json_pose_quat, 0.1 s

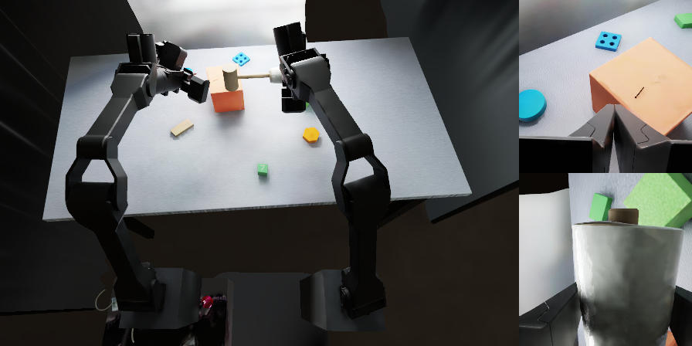R 560 -99 168, 69 -3 -72, -72 -5 -69, 44. L 564 171 154, 68 -40 -61, -51 -86 1, 0. Camera -2 -25 795, 39 1 -92, 1 -100 -1
{"right": {"position": [0.560, -0.099, 0.168], "rotation": [0.247, -0.671, 0.641, -0.279], "gripper": 0.044}, "left": {"position": [0.564, 0.171, 0.154], "rotation": [0.119, 0.867, -0.234, 0.425], "gripper": 0.000}}

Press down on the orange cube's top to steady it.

{"right": {"position": [0.526, -0.085, 0.120], "rotation": [0.181, -0.698, 0.667, -0.188], "gripper": 0.000}, "left": {"rotation": [0.118, 0.859, -0.237, 0.438]}}
